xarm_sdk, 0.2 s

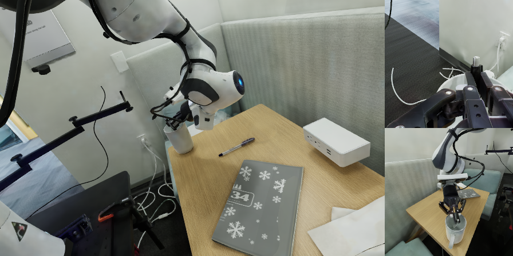R 401 368 139, -61 72 -34, 76 65 0, 11. Camera 375 -363 472, 11 87 -48, 87 -32 -37
arm.set_servo_cartesian([400.7, 367.9, 139.1, -179.4, -70.2, 129.8])
arm.set_gripper_position(107)

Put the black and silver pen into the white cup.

arm.set_servo_cartesian([399.3, 367.1, 139.0, -179.1, -70.3, 129.4])
arm.set_gripper_position(24)
